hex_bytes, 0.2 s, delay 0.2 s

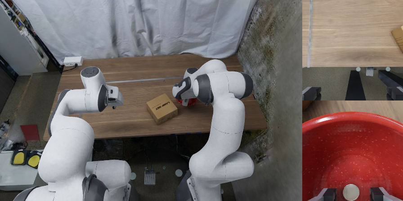R 229 1091 750, 0 100 1, 27 -1 96, 39. L -253 807 498, -3 100 4, 100 2 5, 78. Camera 1125, -2 83 55, 100 2 0

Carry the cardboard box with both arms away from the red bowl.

80280272C8058057FA71E8418AF8907DE8238A7000
